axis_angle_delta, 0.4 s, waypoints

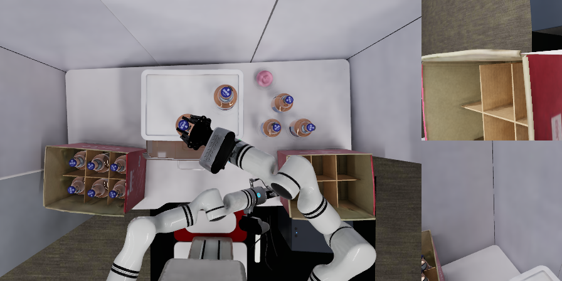R 502 32 523, 37 72 -59, 89 -46 1, 27. L 289 -288 259, 5 -77 -64, -3 64 -77, 19. Camera 483 -62 1400, -2 3 -100, -2 -100 -3

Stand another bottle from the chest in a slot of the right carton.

right position: -0.9 -13.8 0.2; rotation: 0.75 0.35 -0.57 6.5; gripper: 0.0
left position: 0.0 0.1 -0.2; rotation: 0.98 0.01 -0.21 0.3; gripper: 0.0
